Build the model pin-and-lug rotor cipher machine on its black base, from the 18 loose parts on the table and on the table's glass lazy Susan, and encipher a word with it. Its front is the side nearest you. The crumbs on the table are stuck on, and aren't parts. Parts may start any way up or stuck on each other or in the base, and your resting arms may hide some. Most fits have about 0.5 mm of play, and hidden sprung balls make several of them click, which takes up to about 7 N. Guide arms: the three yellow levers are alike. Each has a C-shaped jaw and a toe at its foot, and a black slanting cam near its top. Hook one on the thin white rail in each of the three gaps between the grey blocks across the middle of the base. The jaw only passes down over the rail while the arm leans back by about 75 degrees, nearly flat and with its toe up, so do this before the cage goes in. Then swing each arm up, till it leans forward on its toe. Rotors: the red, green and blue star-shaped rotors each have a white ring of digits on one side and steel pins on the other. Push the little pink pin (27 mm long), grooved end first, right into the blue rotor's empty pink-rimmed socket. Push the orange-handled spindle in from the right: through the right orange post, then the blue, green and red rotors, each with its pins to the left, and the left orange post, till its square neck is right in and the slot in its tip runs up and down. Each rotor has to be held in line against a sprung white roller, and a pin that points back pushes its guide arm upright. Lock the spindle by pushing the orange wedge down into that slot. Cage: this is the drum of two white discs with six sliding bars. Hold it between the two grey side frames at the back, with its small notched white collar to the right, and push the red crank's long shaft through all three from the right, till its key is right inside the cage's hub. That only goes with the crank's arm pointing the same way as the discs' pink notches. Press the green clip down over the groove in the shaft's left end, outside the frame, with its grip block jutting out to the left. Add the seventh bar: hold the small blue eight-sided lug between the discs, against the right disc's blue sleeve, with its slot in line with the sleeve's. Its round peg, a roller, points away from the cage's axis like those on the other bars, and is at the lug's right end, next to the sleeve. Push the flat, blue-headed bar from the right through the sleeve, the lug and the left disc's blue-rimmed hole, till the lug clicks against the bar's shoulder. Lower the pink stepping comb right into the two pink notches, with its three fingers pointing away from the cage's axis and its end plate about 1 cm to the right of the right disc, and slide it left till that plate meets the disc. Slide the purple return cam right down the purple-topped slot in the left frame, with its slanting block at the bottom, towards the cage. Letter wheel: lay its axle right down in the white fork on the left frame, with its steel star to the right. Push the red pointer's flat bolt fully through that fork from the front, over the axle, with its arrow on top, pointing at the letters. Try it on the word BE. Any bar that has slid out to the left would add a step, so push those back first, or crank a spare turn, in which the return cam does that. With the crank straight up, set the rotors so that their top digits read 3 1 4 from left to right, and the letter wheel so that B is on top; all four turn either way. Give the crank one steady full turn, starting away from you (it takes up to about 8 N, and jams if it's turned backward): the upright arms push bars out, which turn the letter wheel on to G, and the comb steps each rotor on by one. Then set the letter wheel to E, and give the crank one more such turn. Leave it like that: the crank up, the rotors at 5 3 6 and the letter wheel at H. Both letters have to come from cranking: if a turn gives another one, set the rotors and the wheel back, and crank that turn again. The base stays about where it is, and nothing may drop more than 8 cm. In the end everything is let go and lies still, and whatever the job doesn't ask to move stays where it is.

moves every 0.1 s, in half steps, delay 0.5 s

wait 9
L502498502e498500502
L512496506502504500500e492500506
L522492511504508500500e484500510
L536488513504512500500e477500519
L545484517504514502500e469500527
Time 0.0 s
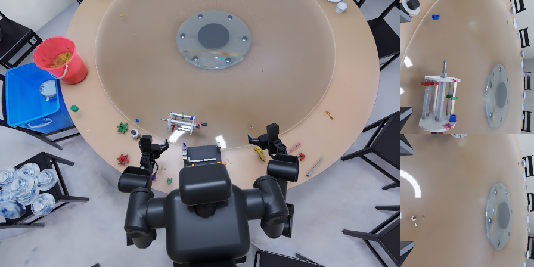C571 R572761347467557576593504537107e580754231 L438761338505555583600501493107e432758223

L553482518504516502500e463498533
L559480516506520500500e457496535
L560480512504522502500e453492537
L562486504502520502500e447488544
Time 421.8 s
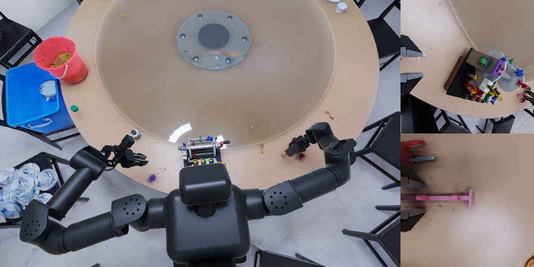C571 R641814334500600499444501583031e627695285 L426764308565576505545467417024e372685231

R500500500500500500481
R500500500500500500494
R500500500500500500494
R500500500500500500494
hold
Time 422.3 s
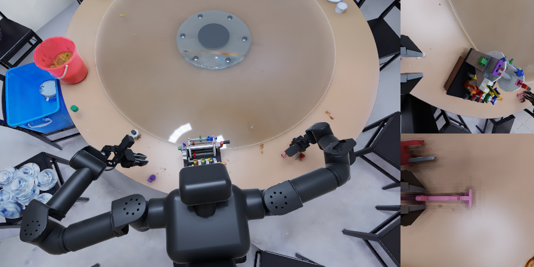C571 R641814334500600499445501583013e627695285 L426764308565576505545467417024e372685231

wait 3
R500480500
R500460500
R473446523502490504494
R443440544504480508494
R433446550506478510494
R439458542506478508494
R443464538506478506494
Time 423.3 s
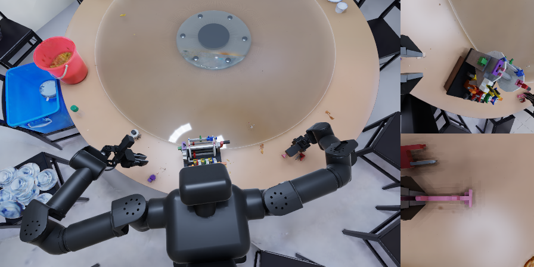C571 R641811333501600498445502583006e627694284 L426764308565576505545467417024e372685231

R461476527504486504494
R459476523502486504494
R447472524502482506494
R437464534504478506494
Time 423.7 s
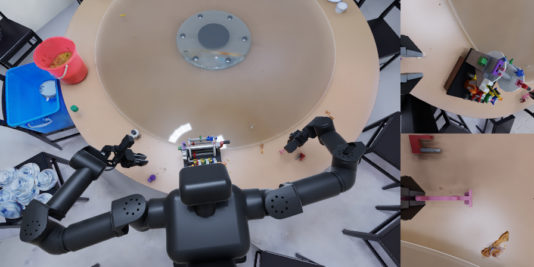C571 R631801339496600500434498575006e629691281 L426764308565576505545467417024e372685231

R461476523502486504494
R459476521504484504494
R447472522504480504494
R433464528504476506494
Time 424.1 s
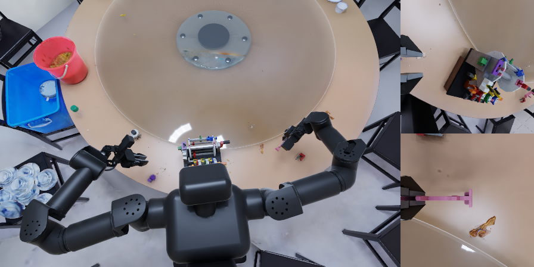C571 R622796344493600501426494567006e628689283 L426764308565576505545467417024e372685231

R458476517502484504494
R458478515502484504494
R444474516502478506494
R431464522504474506494
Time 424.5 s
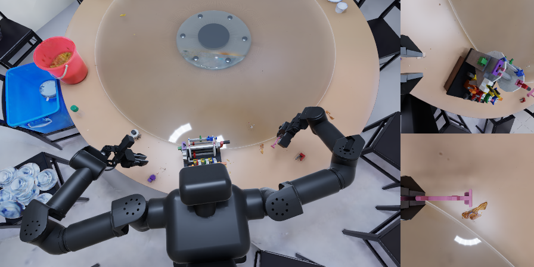C571 R612791348490599502419490557006e627687286 L426764308565576505545467417024e372685231

R458476515502484502494
R458478511502484504494
R444474510502478504494e490498516
R432466514504474506494
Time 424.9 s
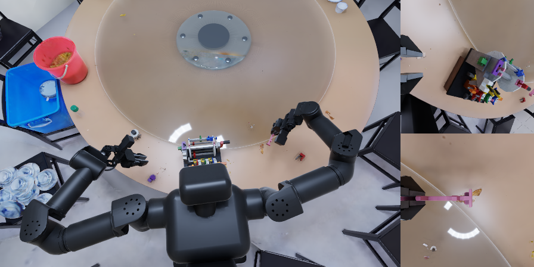C571 R602786352486599501412487546006e625686289 L426764308565576505545467417024e372685231

R430468510504474506494
R432468508502474504494
R436468508502474504494
R436468506504472504494
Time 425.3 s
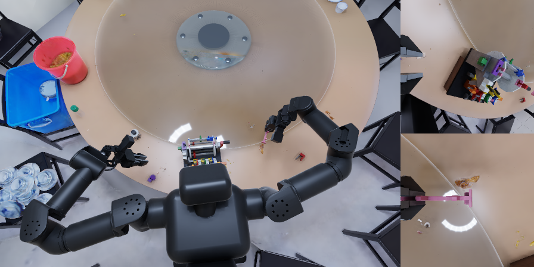C571 R592781354483599501407484533006e623684293 L426764308565576505545467417024e372685231

R434470502504472504494
R438472500502474504494
R440472498502474504494
R436470496504470504494
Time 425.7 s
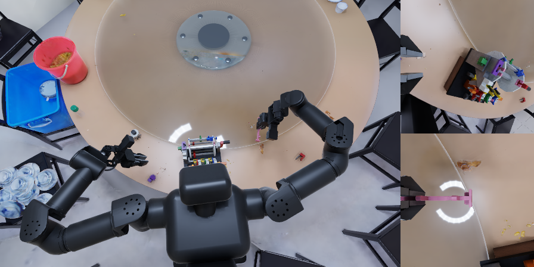C571 R578775356480598499403480515006e619682298 L426764308565576505545467417024e372685231

R446474496504474502494
R446474494502474502494
R440474490502470502494
R450478493504476502494
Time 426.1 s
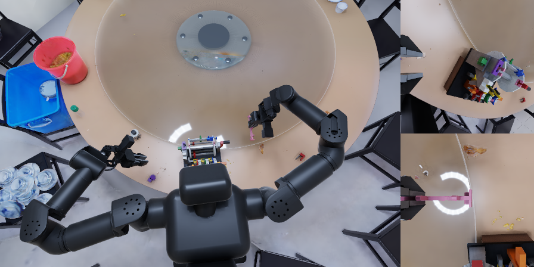C571 R566769356478597496403478496006e615679304 L426764308565576505545467417024e372685231

R450478490504474502494
R439476484502468502494
R452480489502476502494
R456482487504474500494
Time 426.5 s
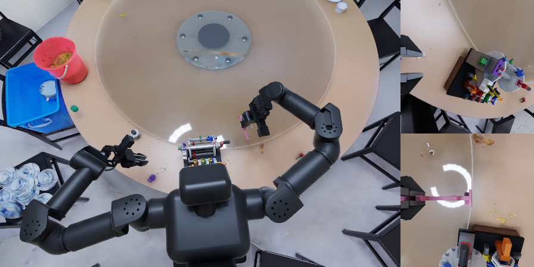C571 R554765354477597493406476477006e610677309 L426764308565576505545467417024e372685231

R445480480504466500494
R431476476504460500494
R437480476506460498494
R441484474506460500494e457498523
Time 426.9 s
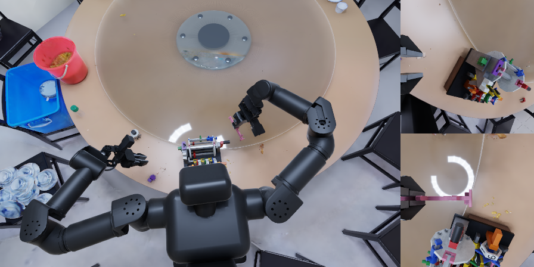C571 R543760352477597491412475458006e604674313 L426764308565576505545467417024e372685231

R443486472504462500494
R445490472504462498494
R447494472506460496494
R451496469506462496494
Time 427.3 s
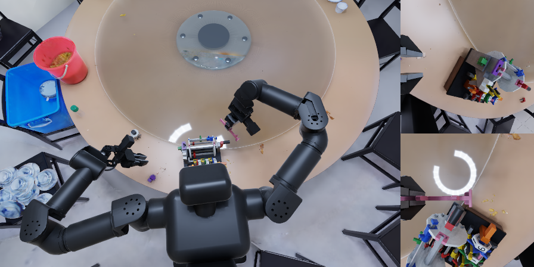C571 R533757348481597489425478438006e596672318 L426764308565576505545467417024e372685231

R453498469508462498494
R455502471508462498494e452480511
R455504469508462496494e446474510
R461506475512462494494
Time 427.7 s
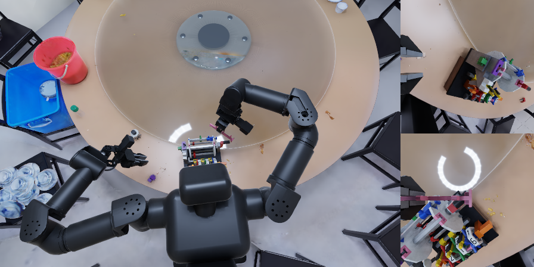C571 R522755343486598488445482419006e587672322 L426764308565576505545467417024e372685231

R461512475510462494494
R477506483504478496494
R479508483504482498494e470478499
R478512487508480498494e466474497
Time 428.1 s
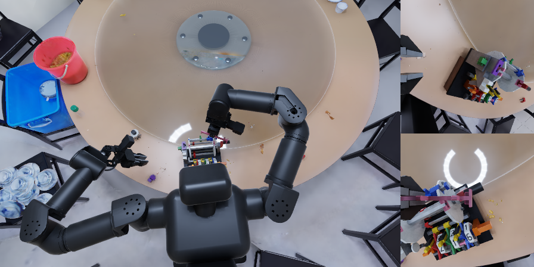C571 R512755337491599490469488406006e578670325 L426764308565576505545467417024e372685231

R482512487508478496494
R490508492504486498494
R492510492502490498494
R490512494502492498494e482492499
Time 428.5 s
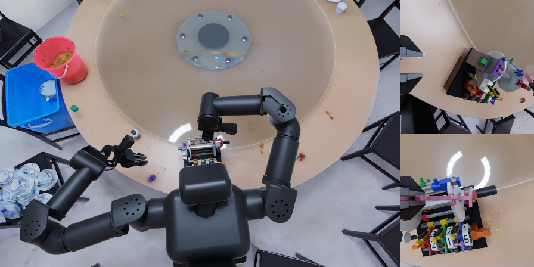C571 R506757333496600494489494401006e569669327 L426764308565576505545467417024e372685231

R492512492502494500494e484490498
R498508498504494498494
R498508500504494498494
R496508498
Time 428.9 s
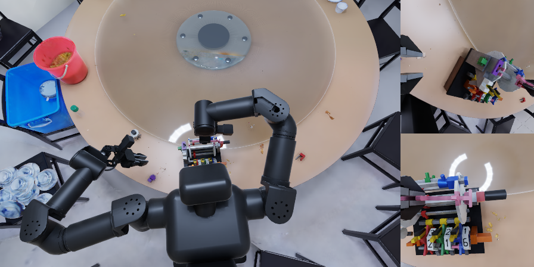C571 R502759331498600498501498400006e564666327 L426764308565576505545467417024e372685231

R496508496502496500494
R496508496
R498504498
hold
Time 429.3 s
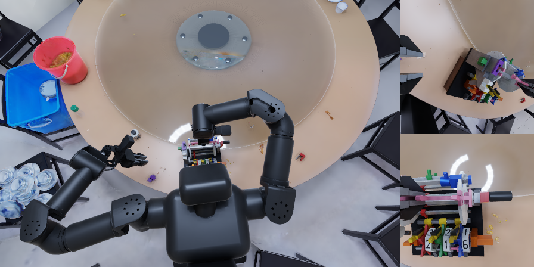C571 R501761330499600500505500400006e561665327 L426764308565576505545467417024e372685231

hold
hold
R500508500500498498494
R500514500
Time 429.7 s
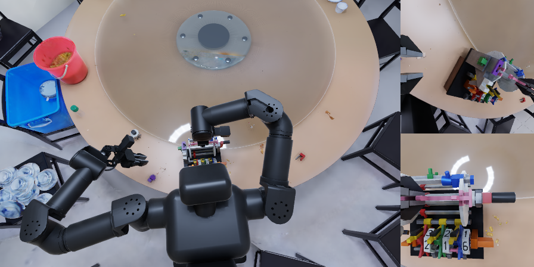C571 R500763329499600501508501400006e560666327 L426764308565576505545467417024e372685231

R502514498500498496494
R500512500
R500510500
R502508500
R500510500
R500510502
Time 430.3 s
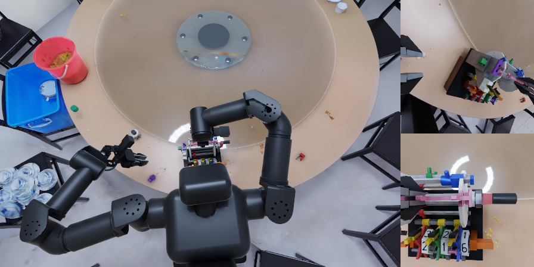C571 R500764329500600501509501400006e559667327 L426764308565576505545467417024e372685231

R500508500
hold
hold
hold
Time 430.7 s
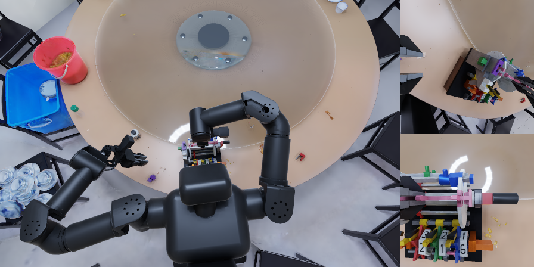C571 R500766329501600501509501400006e558668328 L426764308565576505545467417024e372685231

hold
R500506500
R500510500
R500508500
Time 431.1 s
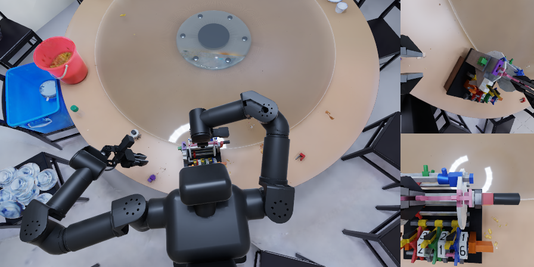C571 R500767329501600501509501400006e558669328 L426764308565576505545467417024e372685231

R500508500
R500510502
R500510502498500500494
R500504500
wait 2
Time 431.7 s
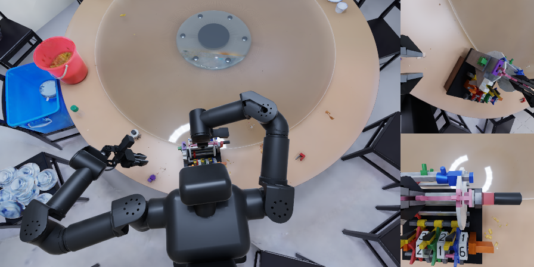C571 R500769329501600501509501400006e558670328 L426764308565576505545467417024e372685231

hold
R496500498
R494500498
R492500498
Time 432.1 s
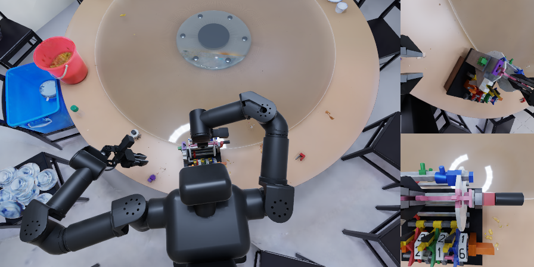C571 R500770330501600500509500400006e557670328 L426764308565576505545467417024e372685231

R490500498
R490498498
R492498498
R496500500500502500494
Re504512502
R496498500e504512502
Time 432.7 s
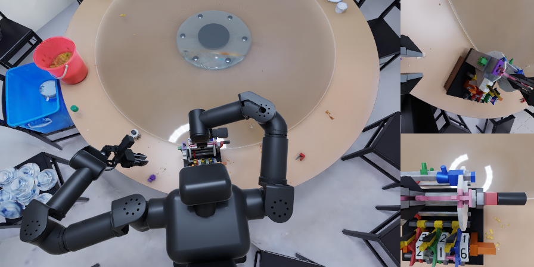C571 R499770329501600500509500400006e557670328 L426764308565576505545467417024e372685231

R496498500500502502494
hold
hold
R498498500500498502494
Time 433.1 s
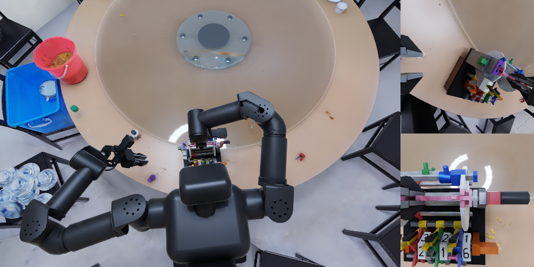C571 R498770329502600500508500400006e556671328 L426764308565576505545467417024e372685231

R498498498
R498500498500498500494
R498500498
hold
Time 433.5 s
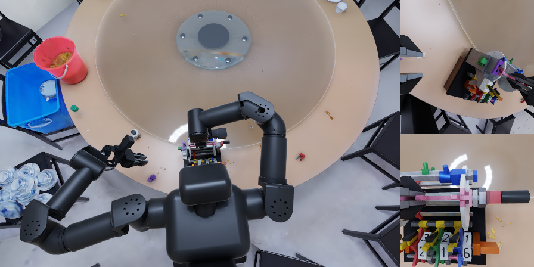C571 R498770329501600500508500400006e556672328 L426764308565576505545467417024e372685231

hold
hold
R496500500
R494500500
